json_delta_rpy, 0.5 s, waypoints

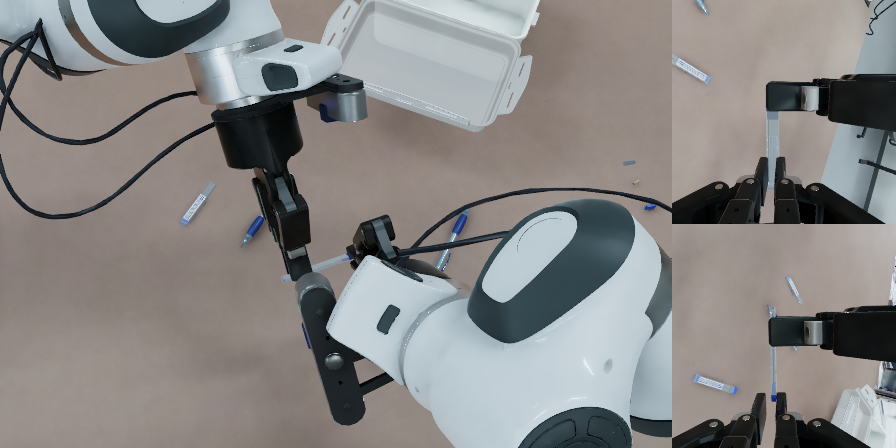R 264 -37 166, 64 29 -72, 67 25 70, 13. L 253 29 171, -67 -24 -71, -64 -29 71, 10. Camera 0 -3 799, 43 -1 -90, 0 -100 1

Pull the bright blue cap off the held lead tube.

{"right": {"position": {"x": -0.6, "y": -0.5, "z": 1.5}, "rotation": {"roll": -0.1, "pitch": -0.6, "yaw": 0.2}}, "left": {"position": {"x": 0.0, "y": 2.0, "z": 0.0}, "rotation": {"roll": 0.0, "pitch": -0.1, "yaw": -0.2}, "grip": 0.10}}
